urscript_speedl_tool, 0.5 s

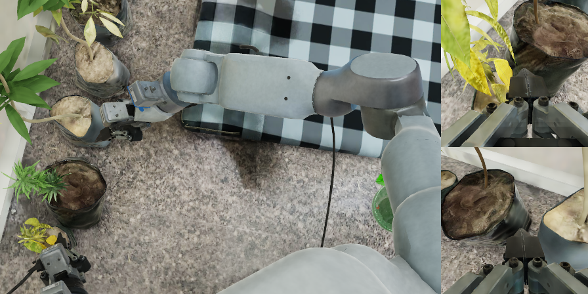R -259 1180 287, -73 64 -25, -33 0 94, 0. L -327 1185 87, -32 64 70, 91 1 41, 0. Camera 1329, 0 97 23, 100 0 0

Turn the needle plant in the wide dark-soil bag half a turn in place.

speedl(in_tool([-0.011, -0.002, 0.056, 0.00, 0.00, 0.00]), a=5) # right
rq_move(255) # right
speedl(in_tool([-0.013, 0.004, 0.054, 0.00, 0.00, 0.00]), a=5) # left
rq_move(255) # left
